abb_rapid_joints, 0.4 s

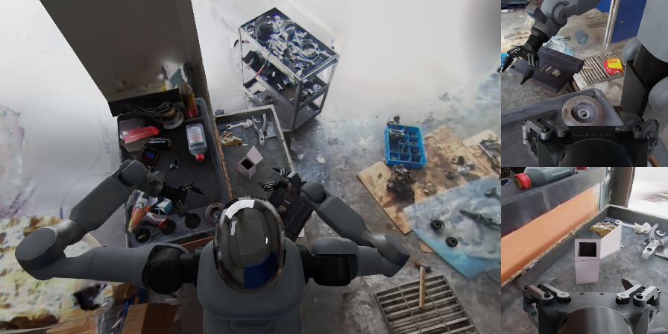R joints -55 41 -12 107 39 -26 -7, 482 -84 -66, 58 59 -56, 70 -71 -2, 102. L joints 120 3 -63 -111 -49 0 70, 279 189 88, -19 -76 -62, -98 18 8, 101. Camera -127 -1 1198, 46 -1 -89, -3 -100 -1
T_ROB_R: MoveAbsJ [-55.1,40.9,-12.0,106.7,39.5,-25.8,-7.3], vmax, fine, tool0;
T_ROB_R: g_MoveTo 101.8;
T_ROB_L: MoveAbsJ [119.7,3.4,-63.2,-111.0,-48.6,-0.3,69.6], vmax, fine, tool0;
T_ROB_L: g_MoveTo 100.9;

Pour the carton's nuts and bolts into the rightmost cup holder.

T_ROB_R: g_MoveTo 101.4;
T_ROB_L: MoveAbsJ [118.1,1.7,-64.2,-110.5,-48.3,0.9,72.4], vmax, fine, tool0;
T_ROB_L: g_MoveTo 101.8;
